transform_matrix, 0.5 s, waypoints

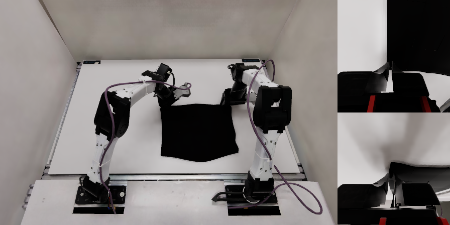R 435 -261 15, 2 0 -100, -100 1 -2, 10. L 426 29 29, 11 -46 -88, -99 -15 -5, 9. Camera -126 22 859, 52 1 -85, 0 -100 -1
right matrix: -0.012 -1.000 0.017 0.435 -1.000 0.012 0.001 -0.261 -0.001 -0.017 -1.000 0.015; gripper: 0.010
left matrix: 0.110 -0.988 0.112 0.426 -0.877 -0.149 -0.456 0.029 0.467 -0.048 -0.883 0.029; gripper: 0.009

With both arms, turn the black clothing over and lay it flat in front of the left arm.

right matrix: -0.004 -1.000 -0.001 0.432 -1.000 0.004 0.001 -0.261 -0.001 0.001 -1.000 0.013; gripper: 0.000
left matrix: 0.121 -0.987 0.110 0.426 -0.881 -0.158 -0.446 0.031 0.457 -0.043 -0.888 0.025; gripper: 0.000
